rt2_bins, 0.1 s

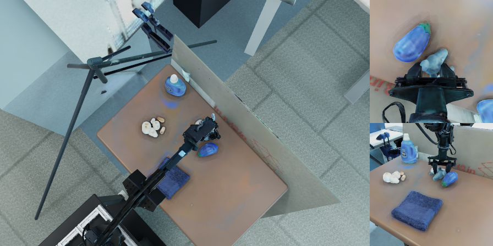R 458 25 23, 2 0 -100, -43 90 -1, 31. Camera 290 -56 1185, 12 13 -98, 72 -69 0

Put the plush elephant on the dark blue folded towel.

0 126 129 135 128 129 128 255
